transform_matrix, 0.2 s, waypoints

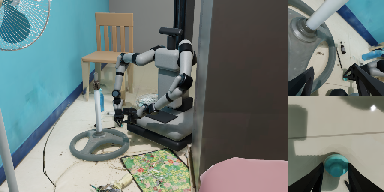R 131 -371 22, -4 13 -99, 84 54 4, 36. L 326 -136 219, 23 -90 -37, -53 -43 73, 61. Camera 1560 1132 1021, -71 -62 -34, -66 75 0
right matrix: -0.542 0.839 -0.041 0.131 0.830 0.543 0.128 -0.371 0.130 0.036 -0.991 0.022; gripper: 0.036
left matrix: 0.818 -0.528 0.227 0.326 -0.027 -0.430 -0.902 -0.136 0.574 0.732 -0.366 0.219; gripper: 0.061

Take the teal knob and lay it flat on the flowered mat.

right matrix: -0.488 0.872 0.046 0.161 0.855 0.466 0.227 -0.347 0.177 0.150 -0.973 0.058; gripper: 0.000
left gripper: 0.062
